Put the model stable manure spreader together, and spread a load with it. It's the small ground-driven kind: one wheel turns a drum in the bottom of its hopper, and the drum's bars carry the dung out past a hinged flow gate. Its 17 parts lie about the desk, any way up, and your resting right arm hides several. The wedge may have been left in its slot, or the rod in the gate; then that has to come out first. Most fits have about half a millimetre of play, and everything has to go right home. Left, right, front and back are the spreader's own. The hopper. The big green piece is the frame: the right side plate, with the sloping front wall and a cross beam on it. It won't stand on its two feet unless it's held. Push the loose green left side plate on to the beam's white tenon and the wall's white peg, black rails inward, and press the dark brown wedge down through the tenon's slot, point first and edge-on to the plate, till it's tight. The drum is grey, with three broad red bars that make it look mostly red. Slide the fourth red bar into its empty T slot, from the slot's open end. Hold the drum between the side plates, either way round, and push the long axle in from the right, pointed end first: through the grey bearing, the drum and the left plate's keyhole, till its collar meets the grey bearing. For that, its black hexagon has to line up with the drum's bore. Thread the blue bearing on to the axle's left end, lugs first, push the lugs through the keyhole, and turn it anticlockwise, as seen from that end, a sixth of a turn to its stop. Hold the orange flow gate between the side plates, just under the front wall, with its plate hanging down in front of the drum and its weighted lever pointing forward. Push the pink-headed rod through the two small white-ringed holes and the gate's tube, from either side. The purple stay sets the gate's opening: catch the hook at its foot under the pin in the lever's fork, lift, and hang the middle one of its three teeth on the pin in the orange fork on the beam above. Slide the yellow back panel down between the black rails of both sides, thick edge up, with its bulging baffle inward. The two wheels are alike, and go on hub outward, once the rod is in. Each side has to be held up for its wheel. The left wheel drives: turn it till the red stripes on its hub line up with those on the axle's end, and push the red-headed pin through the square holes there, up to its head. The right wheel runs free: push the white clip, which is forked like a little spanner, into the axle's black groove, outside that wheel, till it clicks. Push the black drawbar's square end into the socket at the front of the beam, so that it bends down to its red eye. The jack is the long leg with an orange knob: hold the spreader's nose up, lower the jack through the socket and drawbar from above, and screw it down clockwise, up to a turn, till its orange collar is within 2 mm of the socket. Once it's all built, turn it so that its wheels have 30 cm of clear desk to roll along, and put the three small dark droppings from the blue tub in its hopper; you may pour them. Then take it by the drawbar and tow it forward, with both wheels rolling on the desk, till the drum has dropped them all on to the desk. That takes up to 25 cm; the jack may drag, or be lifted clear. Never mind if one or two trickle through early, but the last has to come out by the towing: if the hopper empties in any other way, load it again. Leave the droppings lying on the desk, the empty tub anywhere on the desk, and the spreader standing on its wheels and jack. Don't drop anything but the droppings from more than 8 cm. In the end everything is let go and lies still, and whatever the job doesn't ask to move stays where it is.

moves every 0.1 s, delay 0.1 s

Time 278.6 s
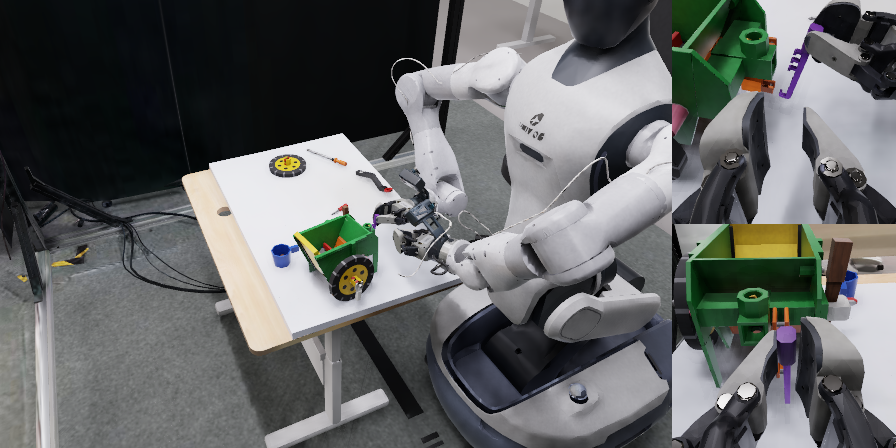C539 R528718520415487449448508585011e564665602 L540713501433523570572498570019e595640407

R501499498
hold
hold
hold
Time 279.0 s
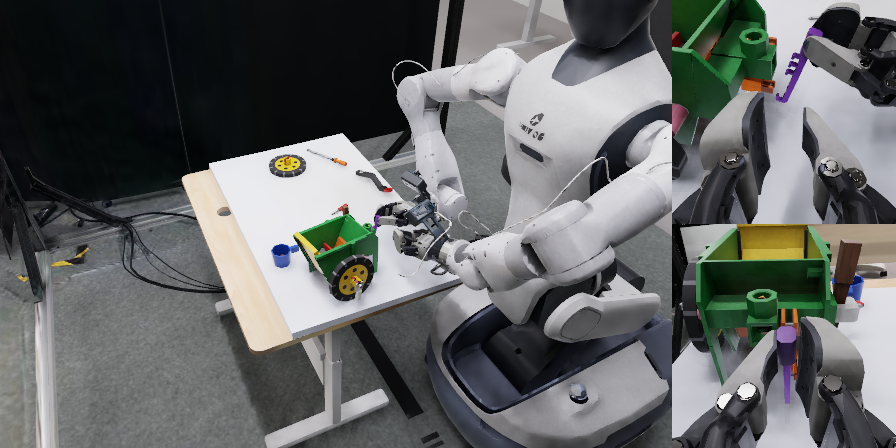C539 R529718519416484449447508585011e565667601 L540713501433523570572498570019e595640407

R496499499499501501491
R494499498
R493499498500500502491
R496500499e506503503
R497500499e507503503
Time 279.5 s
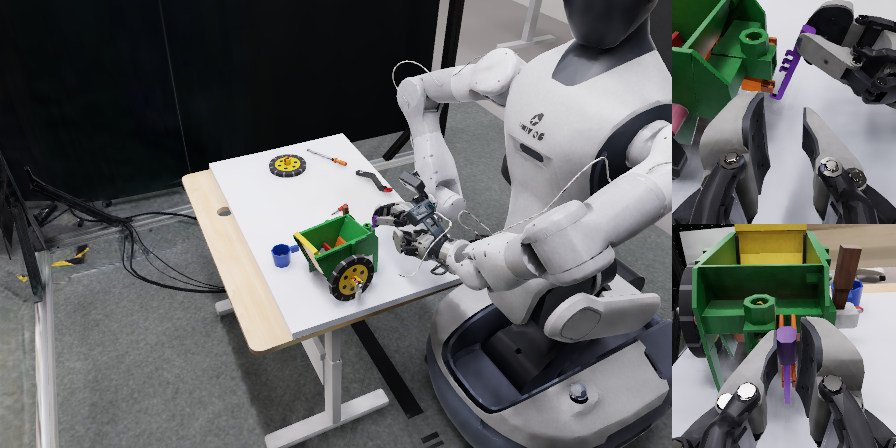C539 R527717518416482449447508584011e565668601 L540713501433523570572498570019e595640407

R498501502
R499500502
hold
hold
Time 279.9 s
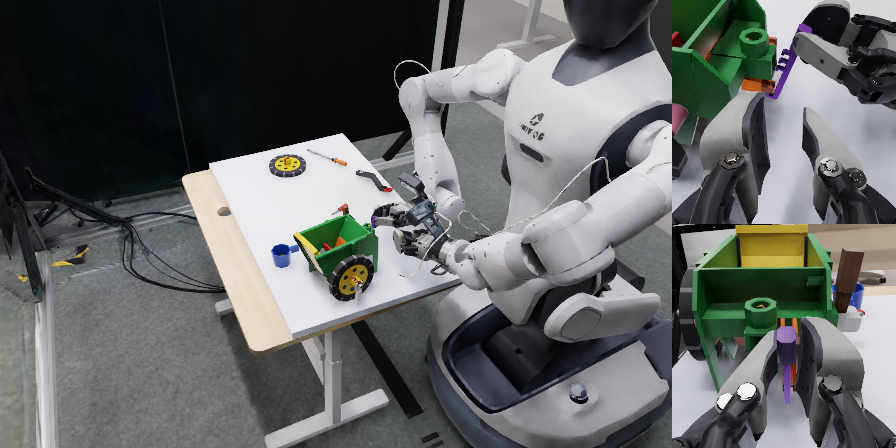C539 R527717518416482449447507585011e567669602 L540713501433523570572498570019e595640407

hold
R497500500499500501491
R494500498
R496500498
R498499498e504503501
R499496499e507501505
